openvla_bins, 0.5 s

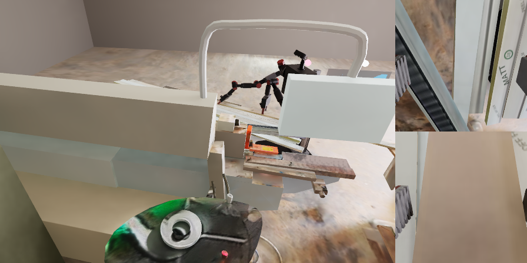R 276 -355 2911, -48 45 75, 63 -42 66, 70. L 636 -193 2297, 0 84 55, 54 -46 70, 70. Camera 1412, 0 -84 -55

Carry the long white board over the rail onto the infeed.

128 133 130 128 128 128 255 128 128 128 128 128 128 255
